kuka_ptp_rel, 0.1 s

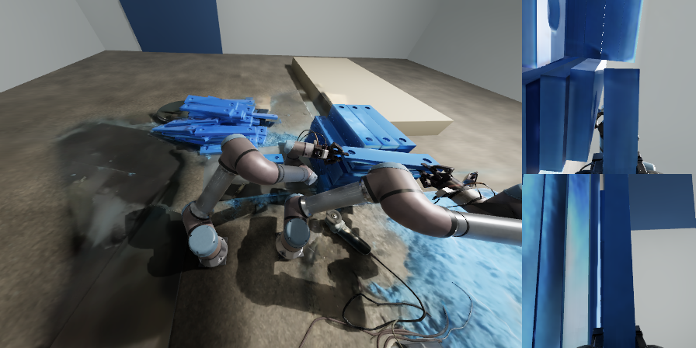R joints -14 -48 46 -10 -22 -76, 221 -884 374, 99 12 -8, 8 -3 100, 26. L joints 28 -49 83 -214 -136 85, 316 -511 374, -32 -95 1, 9 -2 100, 26. Camera -203 5 893, 63 -9 -77, -9 -99 4

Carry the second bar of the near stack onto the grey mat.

R: PTP_REL {A1 -0.01, A2 -1.51, A3 1.38, A4 -2.30, A5 -0.59, A6 2.79}
R: GRIP(0.8)
L: PTP_REL {A1 0.22, A2 -0.82, A3 0.96, A4 -0.26, A5 -0.11, A6 -1.14}
L: GRIP(0.0)
